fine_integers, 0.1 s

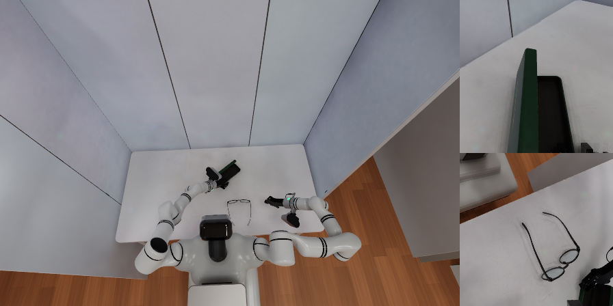R 277 -263 177, 31 58 -75, 36 66 66, 0. L 470 -43 20, 41 -53 -74, -79 -61 0, 23. Camera -114 -33 1474, 48 -3 -88, -6 -100 0
27700,-26327,17660,6931,27046,10210,0,47045,-4310,2018,23953,-11754,9200,2323

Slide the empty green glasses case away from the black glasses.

27706,-26324,17688,6904,27046,10191,0,47045,-4310,2019,23952,-11892,9143,0
